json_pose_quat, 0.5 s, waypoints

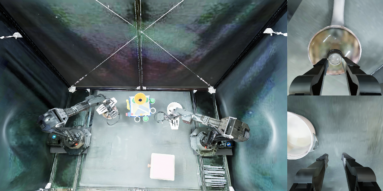R 120 -231 106, 0 0 -100, -100 1 0, 25. L 215 240 86, -1 1 -100, 65 -76 -2, 25. Camera -188 -37 1241, 41 1 -91, 1 -100 -1
{"right": {"position": [0.120, -0.231, 0.106], "rotation": [0.001, -0.703, 0.711, 0.002], "gripper": 0.025}, "left": {"position": [0.215, 0.240, 0.086], "rotation": [0.007, -0.937, -0.350, 0.005], "gripper": 0.025}}

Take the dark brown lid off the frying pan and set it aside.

{"right": {"position": [0.118, -0.233, 0.103], "rotation": [-0.003, -0.706, 0.709, 0.001], "gripper": 0.026}, "left": {"position": [0.092, 0.242, 0.088], "rotation": [0.003, -0.885, -0.465, -0.001], "gripper": 0.000}}
